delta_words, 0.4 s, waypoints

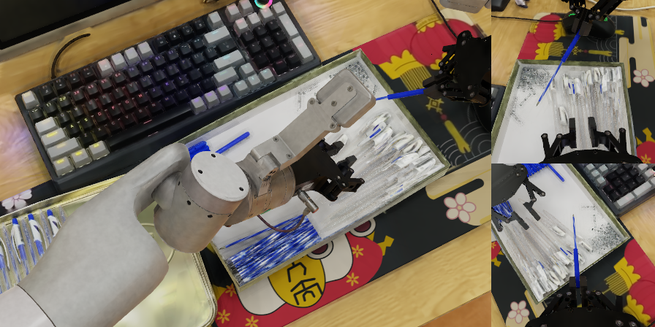R 226 728 422, -62 79 -1, 2 3 100, 5. L 112 766 348, 61 63 48, 62 1 -79, 16. Camera 828, 0 91 40, 100 0 0

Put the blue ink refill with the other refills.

R left 54 down 34 near 56 tipnear 2 ccw 15 tipleft 13 close 5 L left 37 up 8 near 40 cw 10 tipleft 1 close 1
